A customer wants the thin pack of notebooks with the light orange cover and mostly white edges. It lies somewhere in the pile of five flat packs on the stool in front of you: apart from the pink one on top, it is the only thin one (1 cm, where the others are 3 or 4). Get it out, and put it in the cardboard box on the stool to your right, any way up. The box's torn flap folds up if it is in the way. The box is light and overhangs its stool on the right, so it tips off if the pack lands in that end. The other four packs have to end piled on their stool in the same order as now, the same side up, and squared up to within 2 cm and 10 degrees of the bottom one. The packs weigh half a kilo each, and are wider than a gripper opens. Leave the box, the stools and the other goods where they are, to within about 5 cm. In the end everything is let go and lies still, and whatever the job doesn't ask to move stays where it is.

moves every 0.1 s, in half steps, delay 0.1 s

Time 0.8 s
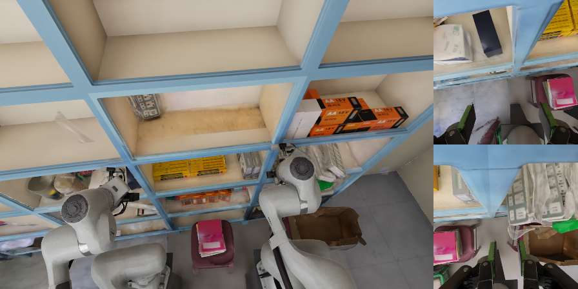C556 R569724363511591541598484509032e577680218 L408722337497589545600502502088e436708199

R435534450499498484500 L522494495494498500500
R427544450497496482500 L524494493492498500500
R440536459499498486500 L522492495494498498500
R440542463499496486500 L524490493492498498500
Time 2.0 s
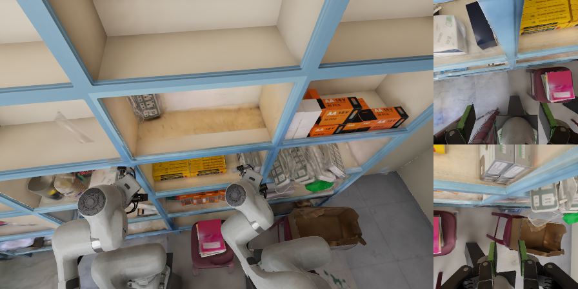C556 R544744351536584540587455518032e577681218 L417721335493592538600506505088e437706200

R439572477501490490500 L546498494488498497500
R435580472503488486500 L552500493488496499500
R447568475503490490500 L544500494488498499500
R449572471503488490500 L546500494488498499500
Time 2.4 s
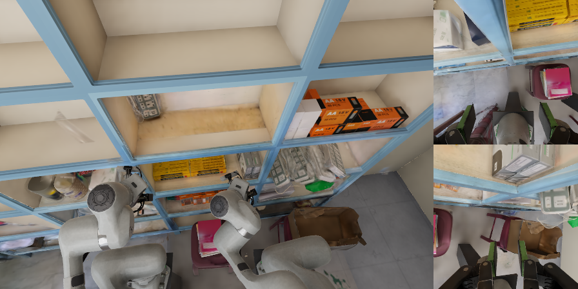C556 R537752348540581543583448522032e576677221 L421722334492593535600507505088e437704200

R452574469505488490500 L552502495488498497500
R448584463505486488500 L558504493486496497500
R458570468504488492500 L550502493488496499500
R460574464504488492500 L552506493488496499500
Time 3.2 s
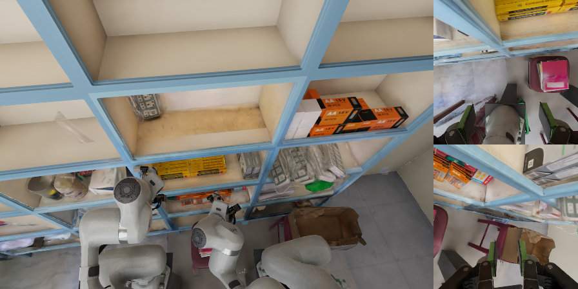C556 R524772339544570556569434530032e570673225 L433726333488596526599510507088e436700202

R472574468507486490500 L560524493488496497500
R468582466509484488500 L567530492486496499500
R473566473506488492500 L554522493488498499500
R472566470506488492500 L554528493488498499500
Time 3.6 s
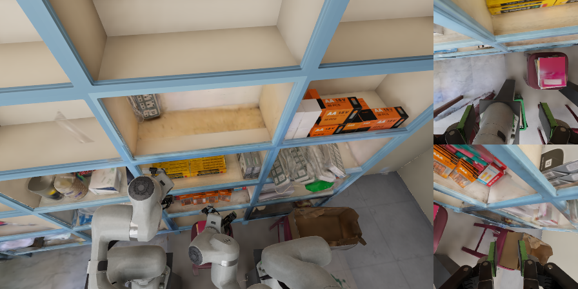C556 R520783334543565563562428532032e566674225 L440731332487597522599512508088e435697203

R470568468509486490500 L560532493490496499500
R466578464509482488500 L569538492488496499500
R472564470509486490500 L556532495490496499500
R472564470509484490500 L556536495492498500500
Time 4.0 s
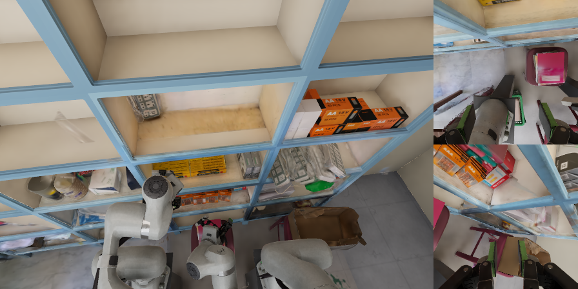C556 R517793328541560569555423534032e560676224 L447736331485597517599513509088e435694204

R472564470511484491500 L562542497492498500500
R468572468513480489500 L570550496492496500500
R473554481512484493500 L558542497492498500500
R471554486517482491500 L556550495492498500500
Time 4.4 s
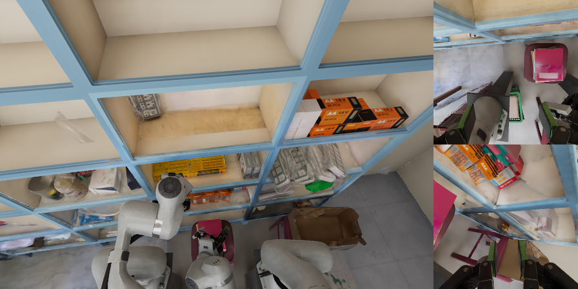C556 R514803321539557572549421537032e554680223 L454742330484598514598515510088e436692205

R468556490521480491500 L560554493492498498500e507470518
R465566486523476489500 L569564492492496498500e509470521
R468554496521480491500 L554554493494496500500
R468556498523478491500 L553558491496496500500
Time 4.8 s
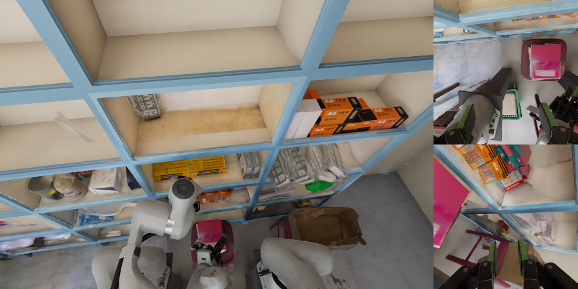C556 R511813314534552578540416538032e551688218 L462751329482598511598517510088e437689208

R466562496523478491500 L555562489496496498500
R465574486521476491500 L563572485494496498500
R470562492518480493500 L551560487
R470564490518480493500 L549566483
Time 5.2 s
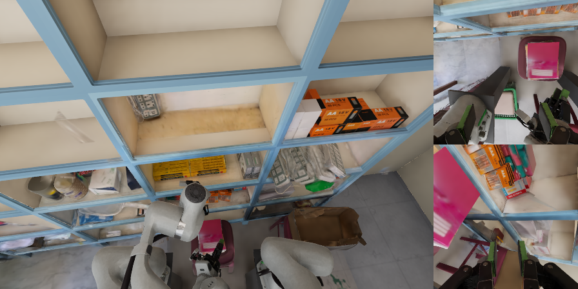C556 R508823310528546585531412537032e550698213 L469759327481598509598518511088e439686210

R471568488520480493500 L551570481496498496500
R469578480521478491500 L555578477
R475564489518482493500 L543564480e509482515
R473566489518480493500 L541566476496498498500e511484515
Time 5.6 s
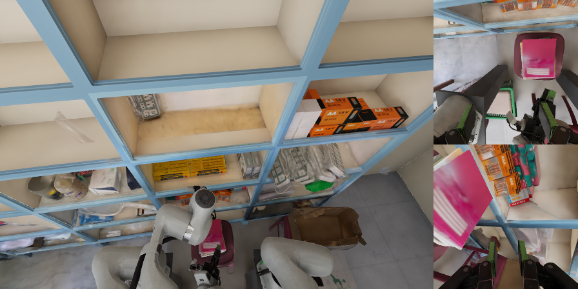C556 R505833304521540589523409535032e550710209 L476769325481598508598519511088e440684212

R471568488518480493500 L541570476496496496500
R469574480521476491500 L543580474498496496500
R473560485518480493500 L533566482498496496500
R471562484520478493500 L531568480498496496500
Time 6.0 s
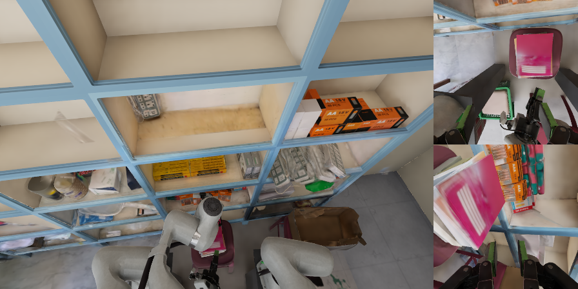C556 R502843300515535592515407533032e551721206 L482779321480598508598519511088e441682213

R469564482520476493500 L533570478496496494500
R467568478520472493500 L535578476496496494500
R469558482518476495500 L527566479496496496500e525488519
R471550486518476497500 L521560479498494496500e523492515
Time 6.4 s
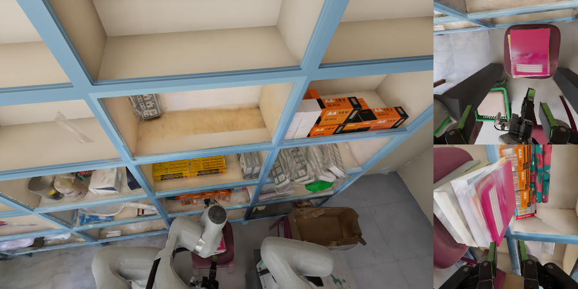C556 R500852295509531595508405531032e552730205 L486787318482598508598518511088e443681215

R472542490518478497500 L521550483498494494500
R472536492516480499500 L521544485500496494500
R476530493516482499500 L519538487498496494500
R478524495514484501500 L517534487498496494500
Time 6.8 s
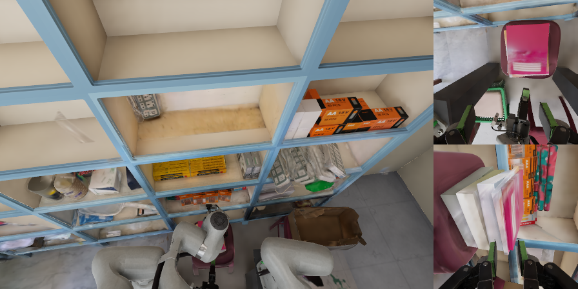C556 R498860292502527596501404527032e554740205 L489796315482598509598517511088e446681216

R480518497512484501500 L515528491498496494500
R482514499512486503500e506532504 L515524491498496496500e516498507
R484510501512486503500e504526504 L512522493498496496500e516500505
R486510499510488503500 L514520493498496496500
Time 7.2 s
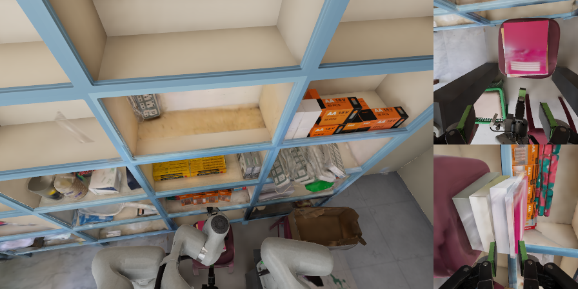C556 R496864290497524597499403524032e555744205 L489799313483598509598516511088e447681216

R488512501510490501500 L514520495498496494500
R488510503508494500500 L514514497498496494500
R490506507508496502500 L512510499498496496500
R491504510506496502500 L510506499
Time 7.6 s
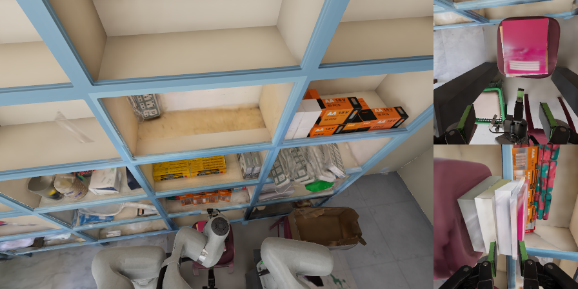C556 R496865289495523597497403523032e555745206 L490801312483598509598516512088e447681216

R491500512506496502500 L510504501
R493500512506496502500 L510504501498496496500
R493500512506496502500 L510504499498496496500
R493500512506496502500 L508502498
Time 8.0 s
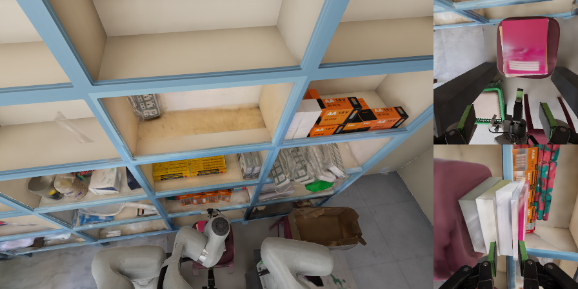C556 R495865289494523597497403523032e555746206 L491802313484598509598515512088e448681216

R495500510506498502500 L506502498
R496500508 L504502498
R498500504
hold
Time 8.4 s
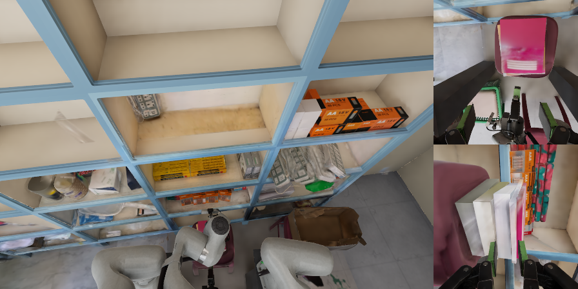C556 R495865290493520598498402520032e555747206 L491802312485599508598514513088e449681217

hold
hold
hold
R491498520500500500492 L506514492
R482498539502500502492 L513528485500502498500
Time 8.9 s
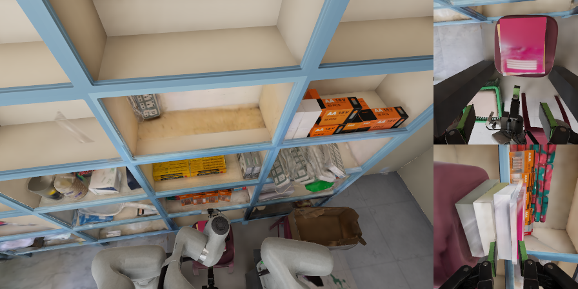C556 R494865290493520598498402520032e555748206 L492802312485599507598514513088e449681217

R475498557504498502492 L517540477
R466500570 L517546473502502498500
R471502563e471516512 L516548471
R479502551e473508511 L516548471502502496500
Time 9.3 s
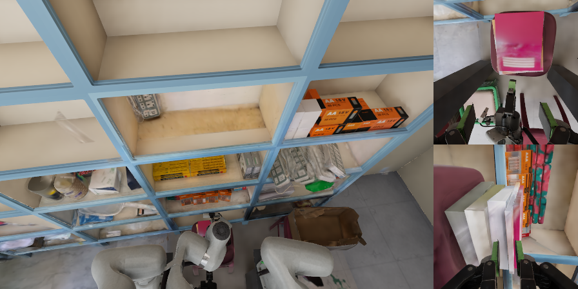C556 R491865298493517598499401517024e551750208 L494809308486599509598513513088e450682217

R488502537 L514548471
R494500528 L512546471502504496500
R497500522 L510546470e509522486
R499498522 L508546470502504496500e507524484
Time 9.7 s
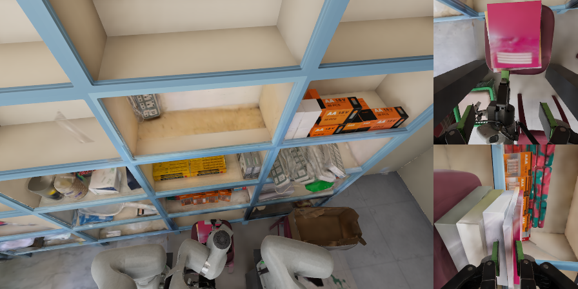C556 R490866303493517598499401517024e548751209 L497816303489599510599510512088e452684216

R499496522e486490503 L506548472502504494500
R497496522e482488503 L503548478504504494500
R499498518 L501548480504506496500
R505500512 L503548484504508496500
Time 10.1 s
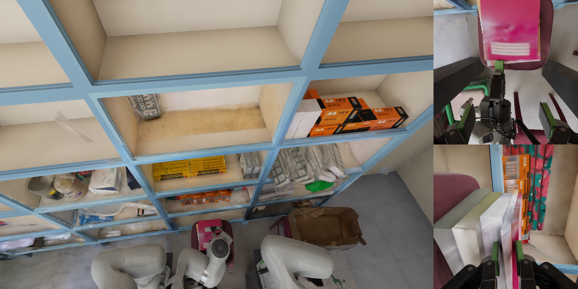C556 R489865305491516598499401516024e547751210 L498824296492599510599506513088e452686214

R508500508 L503548486504508496500
R508500508 L505548488506508496500
R508500508494502500476e476478505 L502550492508508496500
R510498509496502500476e474476505 L502552494510510497500
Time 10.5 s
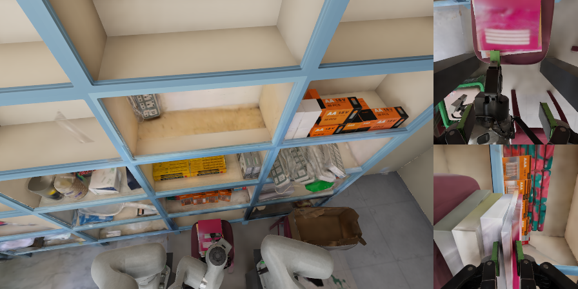C556 R488866305490516598499401516023e546751210 L499831290496600509599503513088e453688213

R510498509496502500476 L502554498510510497500
R510498509496504500487 L502556500510510497500
R512490497496504500487 L501542512510510499500
R513484485496504500487 L501526522510508501500
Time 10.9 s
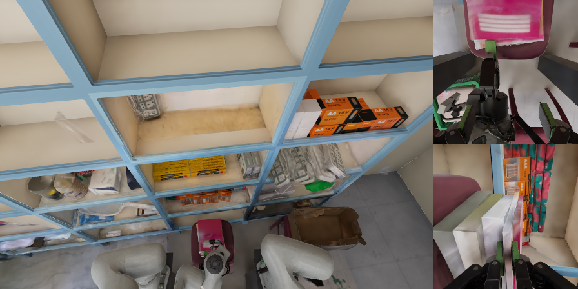C556 R488866305490516598499401516013e544750211 L499838284499600510599500512088e453693210

R515484473 L500514530510508503500
R516484461 L500506530508506500500
R517486451 L498504528506506502500
R517486439 L499504526506506502500
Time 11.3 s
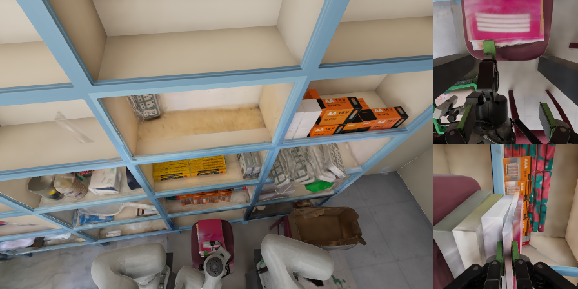C556 R488865305490517598498401517013e543749210 L499839285499599511599500511088e453696209

R516486431 L499504524506506502500e495530484
R514486427 L499504516504504500500
R510486426 L500504508
R508486430
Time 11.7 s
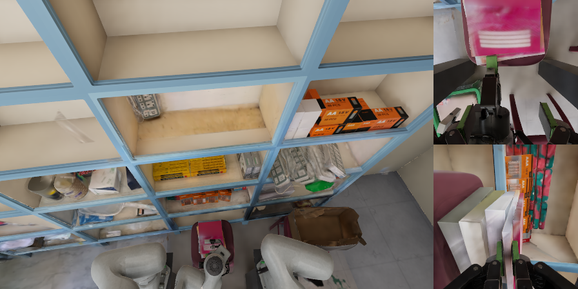C556 R490865300491518598498402518013e544747210 L499840289499599514600500509088e453698207

R505486436 L500500496
R505486446 L500496492
R505486450 L500496492
R505486450 L498496494
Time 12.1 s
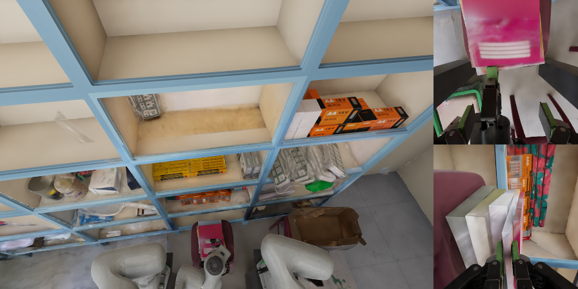C556 R490865297492518598498402518013e544745210 L499840289499599514600500508088e453700207

R505486446 L496496498
R505488442 L496496500
R505488446 L494496502
R505488450 L494498502
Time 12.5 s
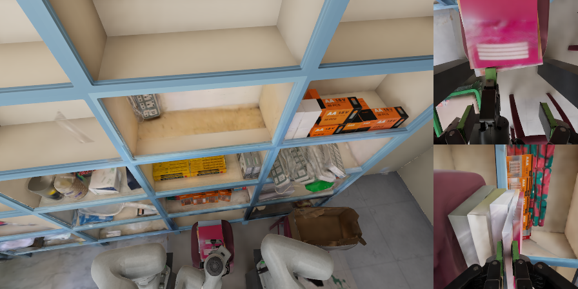C556 R491865294492518598498402518013e544745209 L500840288500599514600499508088e452700206

R504488456 L494498500
R504488460 L494498498
R504488460500500500520 L496498498
R504488460500500500520 L498500496
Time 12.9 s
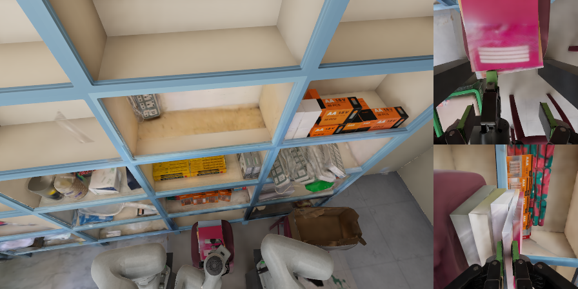C556 R491865294492518598498402518013e544744209 L499840289499599514600500508088e452700206

R504488464500500500520 L498500496
R505488476502500500512 L498500496
R508494498 L498500496
R505502514 L498500496
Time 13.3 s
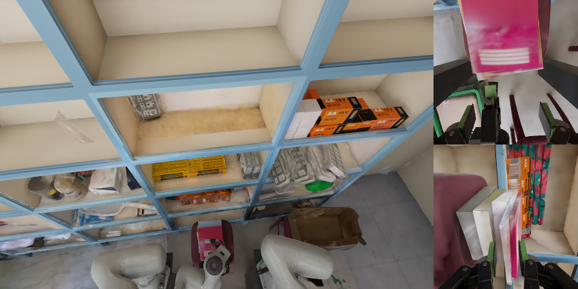C556 R491863286491518598500402518033e546743208 L499840289499599514600500508088e452700206

R503504522 L498500496
R501506522 L498500496
R497508518 L498500496
R493510512
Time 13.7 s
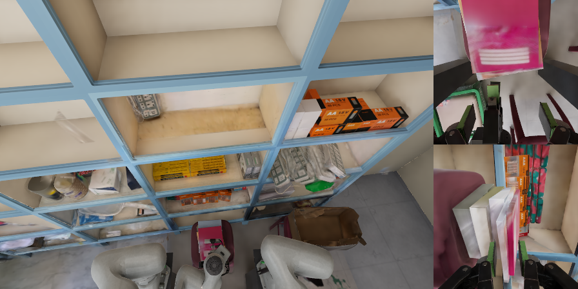C556 R492862288492517598499401517033e547743208 L499840289499599514600500508088e452700206

R492510506
R492510502
R492508498
R494506496
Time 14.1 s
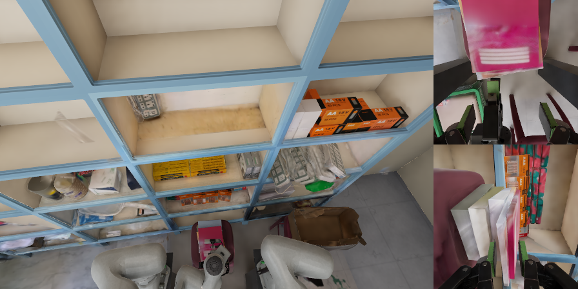C556 R492863290492517598498401517033e547743208 L499840288499599514600500508088e452700206

R496504496
R498504496
hold
hold
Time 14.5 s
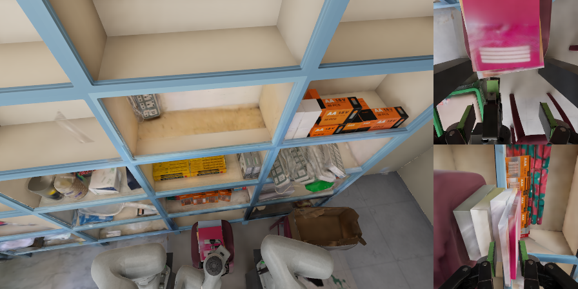C556 R491864289491518598499402518033e547744208 L499840288499599514600500509088e452699207

hold
hold
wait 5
R516500501504494500494 L501514512502496502500
R532502504508490500494 L499530522502490502500
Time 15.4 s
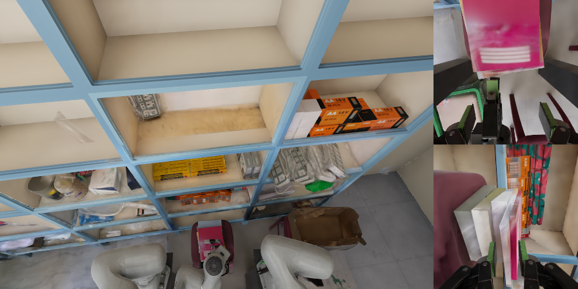C556 R491864289491518598498402518033e547745208 L499840288499599514600500509088e453700207

R542502504512484503495 L499558522502490502500
R546498504516480505500 L507584522502492500500
R538492504516480507500 L513588523
R536488504516478507500 L516600529
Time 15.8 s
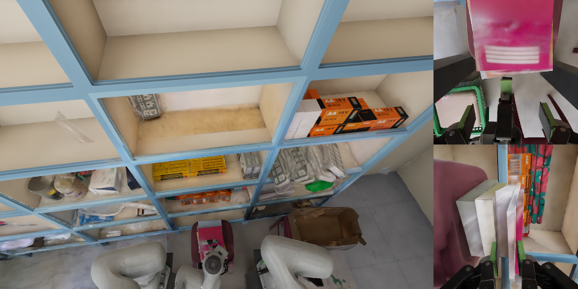C556 R497867289488514598496401514027e551747207 L497846287498599511599501515088e457703207

R536486506516478507500 L516608535506504500500
R532486506514480507500 L516602535506506500500
R520484505510484507500e553510491 L514594533506506500500
R508482502506486506500e540504492 L512584529504506500500
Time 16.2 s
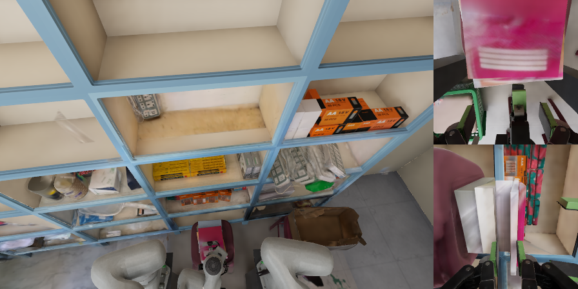C556 R502867290482510598496400509027e557750206 L497857289498599513599500516088e461712206

R500480502504490506500 L511566523502506500500
R500482502502494506500 L511552519
R498482502502494506500 L509538523
R500482502502494506500 L509528527
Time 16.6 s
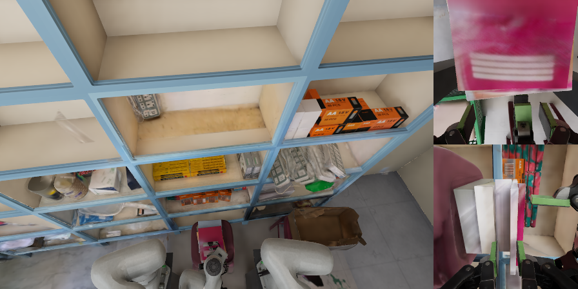C556 R503867290479508597496400507027e560751206 L497864290498599515599500515088e462721205

R498484508502494506500 L506524532
R495486514502496504500 L506522538e512550503
R493492518 L508520542
R491498522 L509520547
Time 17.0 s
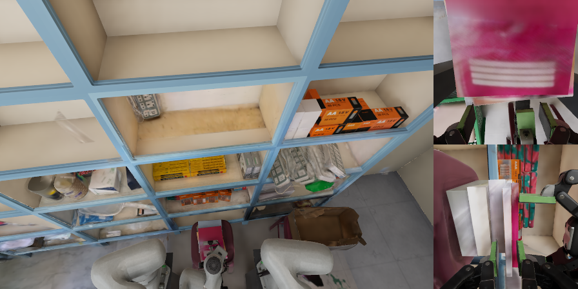C556 R503865291478506597499400506027e561751206 L497865292497599514599500515088e463722206

R489502523 L509518549
R490504528 L509518549
R490506528 L509518551
R490508530 L507518554
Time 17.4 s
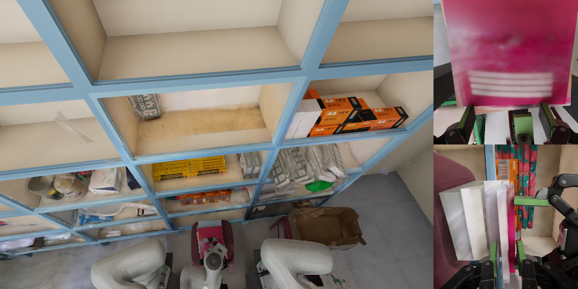C556 R502864294478505597499400505027e561751206 L497864296498599514599500515088e465724206

R490508528 L505518554
R491510526 L503520552
R491510524 L503520548
R491510522 L504522546
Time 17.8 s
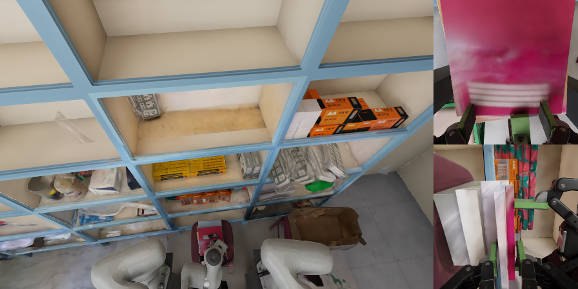C556 R501864298478505597499400505027e561752206 L497864300498599514599500515088e467726208

R491510522 L504522542
R491510522 L506522542e523540515
R493510518e474498505 L506522536e521538513
R493510514e474496505 L506522532
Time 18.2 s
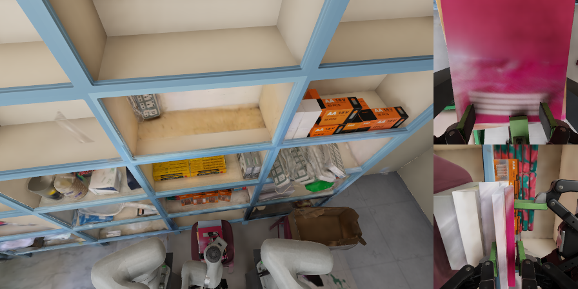C556 R500864300477505597500400505027e561753206 L497864303498599514599500515088e469727209

R495510510 L507522526
R498510508 L507522522
R500510506496498496472 L507522520
R502510504496500496472 L507522520
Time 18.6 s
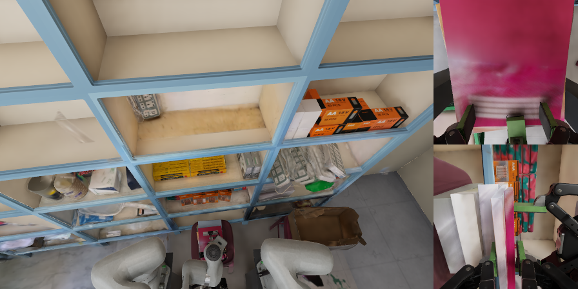C556 R499864301476505597499400505027e560753207 L497864304498599514599500515088e470727209

R504508502498500498473 L507522520
R506506500498502498477 L505522520
R504506500496502498477 L505522518
R504506500496502498477 L505520518
